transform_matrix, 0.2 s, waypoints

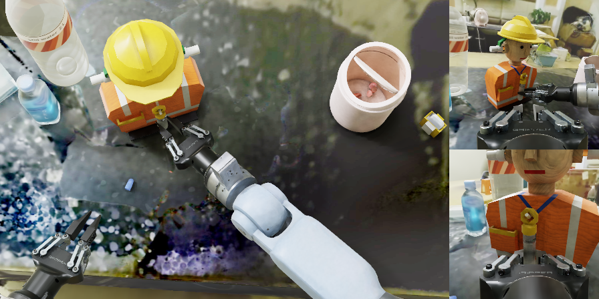R 610 56 69, 81 49 -33, 51 -86 -1, 20. L 412 200 190, 74 -58 -34, -56 -81 16, 18. Camera 160 19 1231, 30 -6 -95, -19 -98 0
right matrix: 0.288 0.514 0.808 0.610 0.163 -0.858 0.487 0.056 0.944 -0.009 -0.331 0.069; gripper: 0.020
left matrix: 0.373 -0.559 0.741 0.412 -0.071 -0.813 -0.578 0.200 0.925 0.163 -0.343 0.190; gripper: 0.018

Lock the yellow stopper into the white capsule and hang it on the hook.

right matrix: 0.283 0.515 0.809 0.615 0.168 -0.857 0.487 0.057 0.944 -0.002 -0.329 0.066; gripper: 0.000
